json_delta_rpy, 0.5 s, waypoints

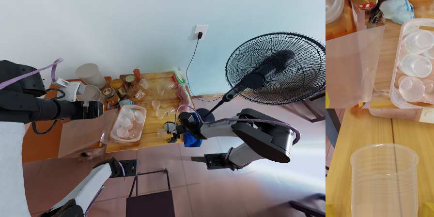R 177 28 28, -7 85 -51, 100 7 -3, 72. L 239 363 287, 46 -1 -89, -1 -100 1, 93. Camera 46 73 638, 46 -6 -89, -6 -100 3

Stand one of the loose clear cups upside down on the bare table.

{"right": {"position": {"x": 10.2, "y": 7.1, "z": -0.7}, "rotation": {"roll": 1.0, "pitch": -1.6, "yaw": -2.4}, "grip": 0.64}, "left": {"position": {"x": 0.2, "y": 0.1, "z": 0.6}, "rotation": {"roll": 0.0, "pitch": -0.1, "yaw": 0.0}, "grip": 1.00}}
